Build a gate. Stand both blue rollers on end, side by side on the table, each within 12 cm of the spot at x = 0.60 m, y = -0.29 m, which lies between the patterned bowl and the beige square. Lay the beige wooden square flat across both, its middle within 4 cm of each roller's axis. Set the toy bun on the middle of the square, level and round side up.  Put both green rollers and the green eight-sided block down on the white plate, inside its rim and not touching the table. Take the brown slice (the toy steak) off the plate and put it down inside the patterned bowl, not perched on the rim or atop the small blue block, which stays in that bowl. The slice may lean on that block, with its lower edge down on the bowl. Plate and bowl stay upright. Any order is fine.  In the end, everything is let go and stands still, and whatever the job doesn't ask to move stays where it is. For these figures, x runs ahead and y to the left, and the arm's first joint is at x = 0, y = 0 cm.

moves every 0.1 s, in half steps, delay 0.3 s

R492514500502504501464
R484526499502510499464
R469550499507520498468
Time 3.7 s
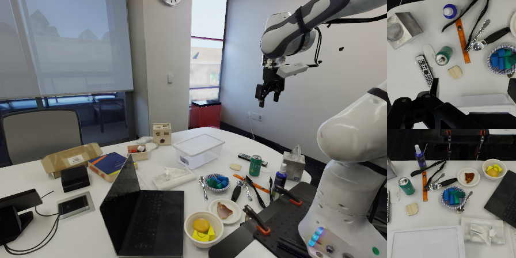C521 R589547460514598514415519451088e616455340

R456570500509526496477
R456576502509528496487
R458582502510528495500
R461582505510530495500
R461582505512532493500
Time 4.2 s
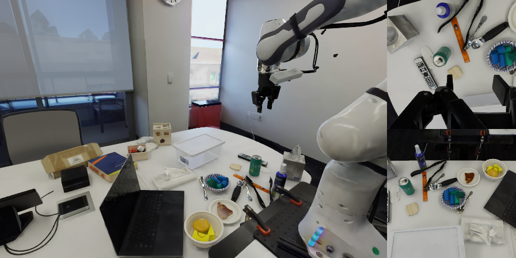C521 R583555459515598515410520461051e613454343

R473560507510524495500
R471562506509524496500
R469564508509526496500
R462574508511530497500
R471560506507522496500
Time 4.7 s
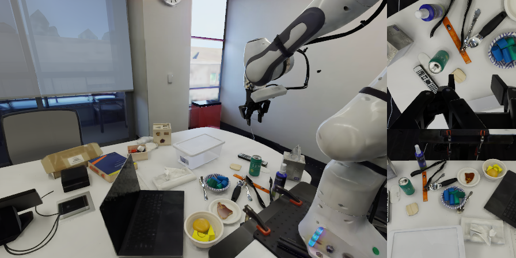C521 R574569459519597516405523478051e607453351

R469566508507524498500
R466568509509526498500
R459574513511530499500
R465558513508522500500
R463562514506522500500
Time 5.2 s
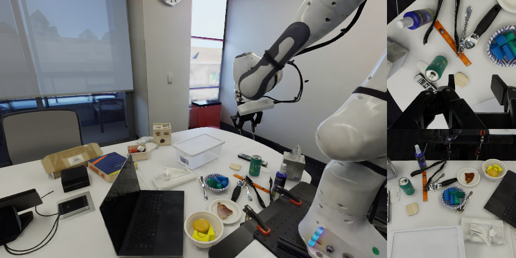C521 R568581458523596517403524494051e601453361

R460566517508524500500
R454574516510528501500
R460560516508522500500
R457566513506522502500
R452570513508524502500
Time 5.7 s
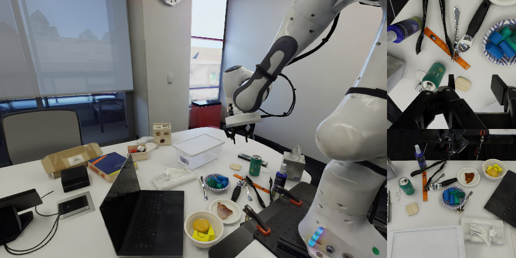C521 R561593457525595517403524511051e596455372

R446578514510528503500
R455562512508520502500
R451566511508522502500
R451570513510524503500
R446578514512526503500
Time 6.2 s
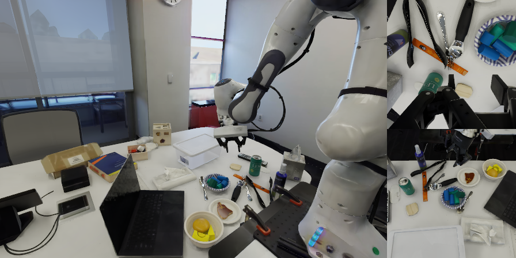C521 R554606457526595517406521527051e589459384

R457564513510520503500
R457570513510520503500
R454572516512522503500
R450580515515524504500
R458564515512518503500
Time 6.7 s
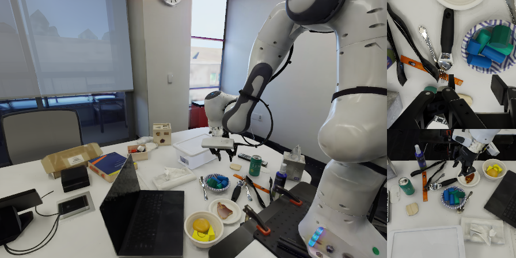C521 R546618456527595517411518541051e582466394

R461564514512516503500
R464556517512516503500
R466552517512516503500
R469546514510514503500
R473540513510510501500
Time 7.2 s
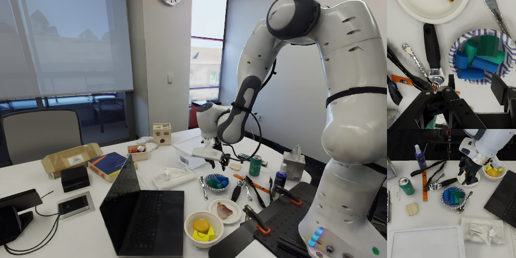C521 R539629456526595519416513553051e574474400

R477532514508508500500
R482526513508506500500
R483522514508504502500
R486520513508504502500
R488520513508504500500
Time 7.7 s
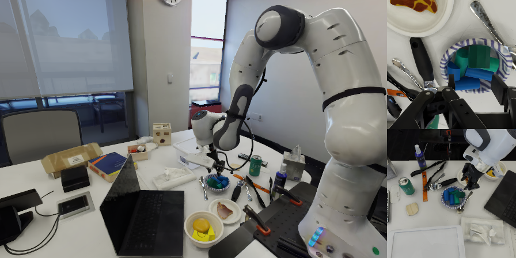C521 R534636456527594520421510560051e569479403

R487520511506504500500
R488516511506502500500
R491512510
R495506511
R497504512
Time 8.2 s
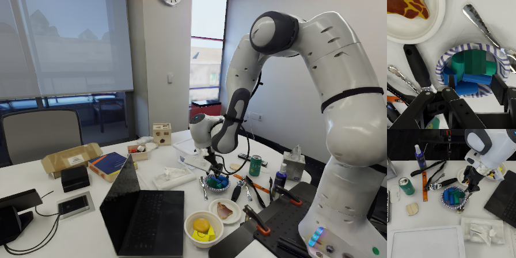C521 R532639456527594521423508563051e566482404

R497502512
R497502510
R496502507
R497502503
hold
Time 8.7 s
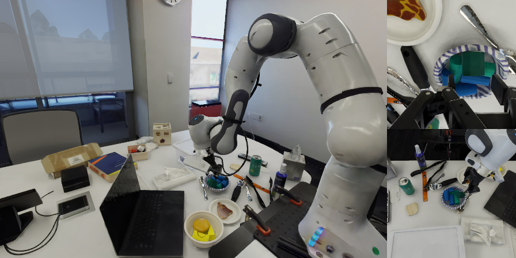C521 R532640457527594522423507563051e565483404

hold
hold
hold
R501504504
R500510508498498501500
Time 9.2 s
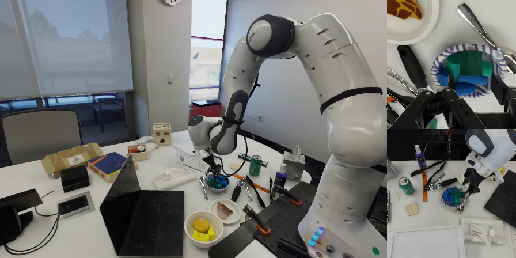C521 R532640458527594523423507563051e564484405

R500528515
R502542521495496503500
R507558525493496502500
R509568527493496502500
R510566524494496500500
R511558520496496501500
R509542513496496501500
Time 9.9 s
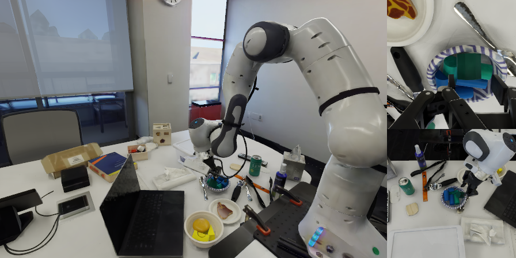C521 R532646461526594522423506563051e563488407

R506528508
R503514505
R501506502
hold
R502500501
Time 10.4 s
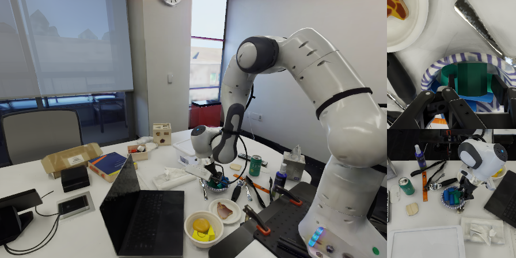C521 R534655463526594521422507563051e561494411

R502500499
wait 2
R504500499
R503500497498498499460
R501500496498498499460
R500500494498498499460
R498498493500500500462
R498498493500500500462
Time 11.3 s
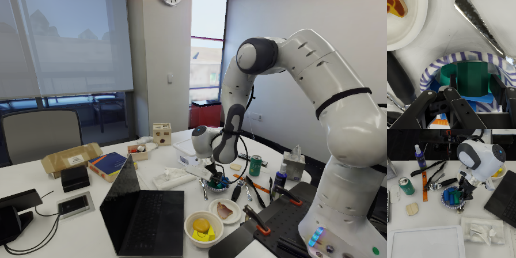C521 R535655463525594521422507562038e561495412

R500498494500500500462
R499498496
R499498496
R499498496
R499498496
R501492496
R502486494
R502466494
R504446495
R506424500
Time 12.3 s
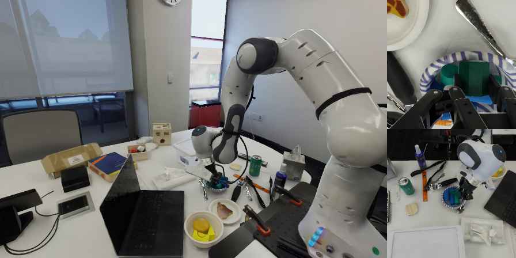C521 R534655463525595521421508561038e561494411

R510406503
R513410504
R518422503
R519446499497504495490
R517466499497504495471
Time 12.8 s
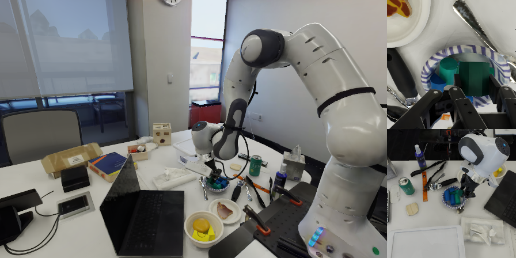C521 R532646462523595522421505560038e564489409

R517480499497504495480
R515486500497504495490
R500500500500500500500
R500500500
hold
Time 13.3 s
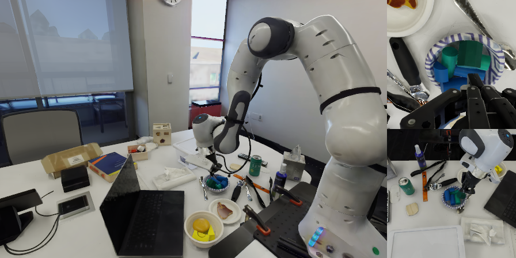C521 R533641462523595522421505561000e567484407

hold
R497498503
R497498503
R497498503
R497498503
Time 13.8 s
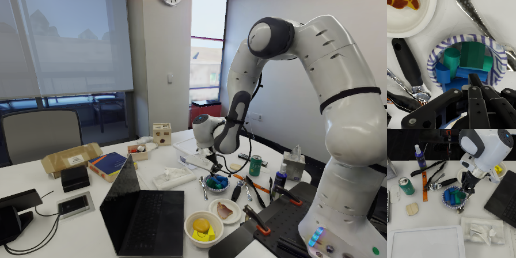C521 R533641461523595521421506561000e566484407

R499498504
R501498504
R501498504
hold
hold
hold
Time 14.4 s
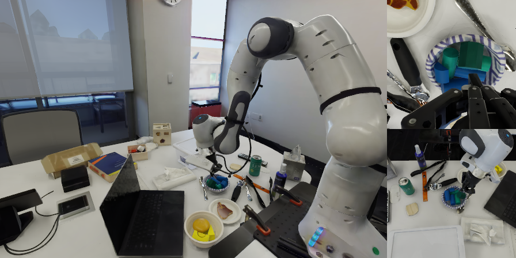C521 R533641462523595522420505560000e566484406

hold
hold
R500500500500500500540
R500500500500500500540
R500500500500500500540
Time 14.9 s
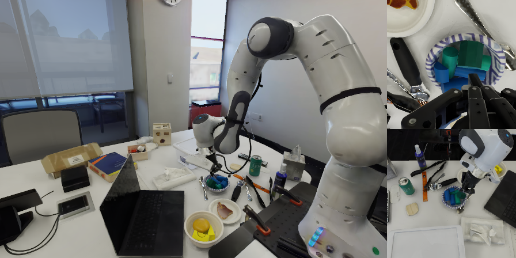C521 R533641462523595522421505561000e566484406

R500500500500500500540
R500500500500500500530
R500500500500500500521
R500500500500500500512
hold
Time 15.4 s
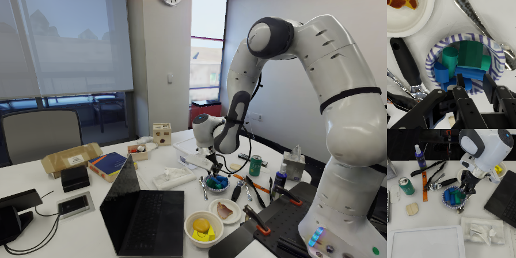C521 R533641462523595522421505561040e566484406

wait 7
R499506498501502502500
R495510496504502507500
R491526493508504515500
R490540491512508518500
R496556493510508515500
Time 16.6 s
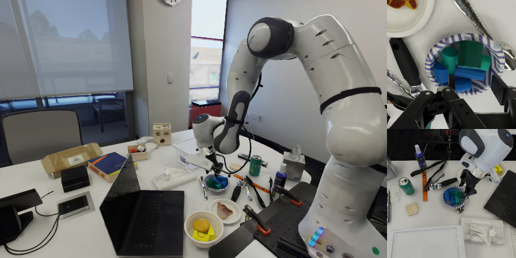C521 R532641462522595522421504561051e565484406

R499564496507506510500
R500564500506504508500
R498552506505502506500
R497546510
R497542510
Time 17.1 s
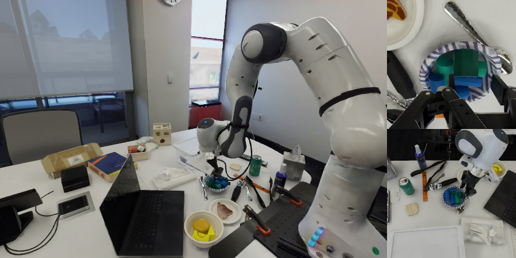C521 R532646461514595526423494563051e561487406

R499540510
R500540508
R500536506
R501536504
R499534504
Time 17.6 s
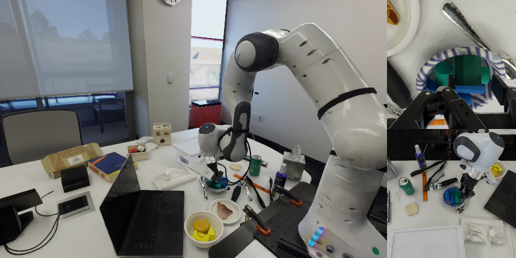C521 R532651463513595527423492564051e558491407

R499530502
R500526500
R501522498
R501520496
R501520496
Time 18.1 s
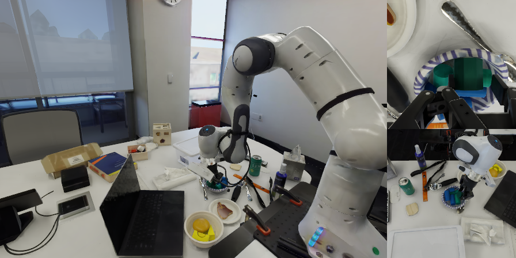C521 R532653463513595527423492564051e557493407

R501520496
R501520496
R501520496
R501518498499500502460
R500514500500502500460
